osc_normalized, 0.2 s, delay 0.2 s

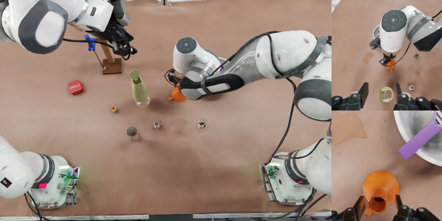R 380 -69 74, 0 -1 -100, -48 -88 0, 52. L 352 118 460, 13 -48 -87, -96 -27 0, 45. Camera -82 9 1055, 33 0 -94, -1 -100 -1

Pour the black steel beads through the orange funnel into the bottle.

[0.000, 0.000, -0.005, 0.000, 0.000, 0.000, -0.23, 0.000, 0.000, 0.000, 0.002, 0.005, -0.001, -0.05]
